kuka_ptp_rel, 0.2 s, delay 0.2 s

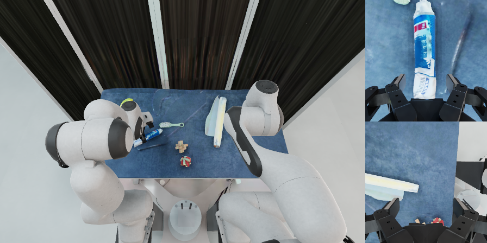R joints 0 -42 -1 -154 -1 113 45, 329 -257 314, 1 0 -100, -100 0 -1, 85. L joints 5 10 -4 -152 1 161 19, 423 258 55, 0 0 -100, -89 -45 0, 67. Camera -83 8 1139, 49 1 -87, 1 -100 0

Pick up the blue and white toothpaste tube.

L: PTP_REL {A1 -0.11, A2 1.20, A3 0.11, A4 0.28, A5 0.28, A6 0.93, A7 -0.27}
L: GRIP(67.0)
